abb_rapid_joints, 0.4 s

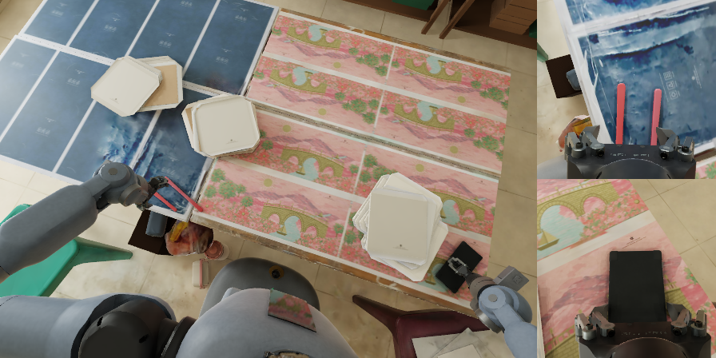R joints -118 1 43 97 115 -12 25, 352 -572 11, 37 -19 -91, -45 -90 0, 79. L joints 139 -14 -79 -116 -158 -2 -58, 258 469 62, 11 5 -99, 94 -33 9, 79. Camera 163 57 994, 27 8 -96, 31 -95 1
T_ROB_R: MoveAbsJ [-117.8,0.8,42.8,97.1,114.9,-12.0,25.3], vmax, fine, tool0;
T_ROB_R: g_MoveTo 78.7;
T_ROB_L: MoveAbsJ [139.3,-13.9,-79.3,-116.3,-157.5,-1.6,-57.7], vmax, fine, tool0;
T_ROB_L: g_MoveTo 79.1;

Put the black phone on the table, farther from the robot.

T_ROB_R: MoveAbsJ [-117.8,0.9,42.8,97.0,114.8,-12.1,25.3], vmax, fine, tool0;
T_ROB_R: g_MoveTo 103.2;
T_ROB_L: g_MoveTo 79.9;
